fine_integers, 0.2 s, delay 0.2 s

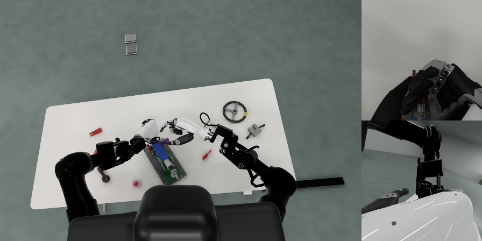R 362 26 333, -42 91 5, 86 38 35, 43, tips -36 113 223, -29 172 204, -40 120 159, -60 125 150, -80 130 142. L 491 124 74, 27 16 -95, 48 -88 -1, 31, tips 36 120 224, 31 168 207, 41 123 159, 61 128 151, 82 135 145. Camera 22 -29 1224, 41 -1 -91, -6 -100 -2
36213,2630,33325,-6244,-15265,-11747,4275,-3613,11339,22334,-2922,17192,20403,-3956,11995,15864,-6004,12503,15002,-8014,12988,14215,49123,12400,7421,-29256,-7430,-4671,3097,3622,12014,22359,3136,16835,20736,4096,12272,15919,6133,12783,15105,8172,13455,14457

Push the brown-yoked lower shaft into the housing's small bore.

36204,2640,33319,-6240,-15252,-11741,4497,-3619,11377,22324,-2925,17179,20405,-3951,11994,15852,-6004,12503,15002,-8010,12985,14204,48943,12343,7516,-29318,-7421,-4602,0,3619,11985,22367,3135,16839,20736,4095,12272,15919,6133,12783,15105,8172,13455,14456
